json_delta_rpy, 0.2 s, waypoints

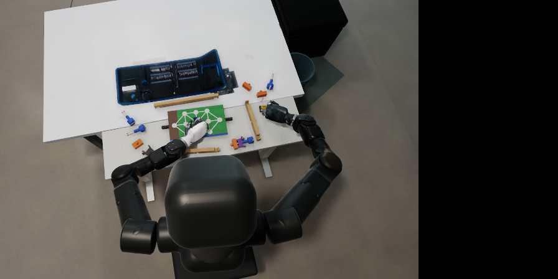R 534 -322 43, 65 6 -76, 0 100 9, 57, tips -34 79 169, -36 153 179, -33 94 115, -52 95 113, -70 99 108. L 493 32 29, 87 7 -49, 7 -100 -2, 45, tips 3 85 165, 5 150 178, 14 99 112, 32 102 111, 50 107 111. Camera 25 -5 1151, 31 -2 -95, -8 -100 -1

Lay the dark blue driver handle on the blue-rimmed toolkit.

{"right": {"position": {"x": 0.1, "y": 0.4, "z": -0.2}, "rotation": {"roll": -0.1, "pitch": 0.4, "yaw": -0.6}, "grip": 0.72, "thumb": {"thumb_x": 0.0, "thumb_y": 0.8, "thumb_z": -0.1}, "index": {"index_x": 0.0, "index_y": -0.6, "index_z": 0.0}}, "left": {"position": {"x": 1.0, "y": -0.8, "z": -1.1}, "rotation": {"roll": 0.5, "pitch": 0.1, "yaw": 0.1}, "grip": 0.00, "thumb": {"thumb_x": 0.3, "thumb_y": 4.6, "thumb_z": -1.1}, "index": {"index_x": 0.2, "index_y": -10.9, "index_z": -2.2}}}
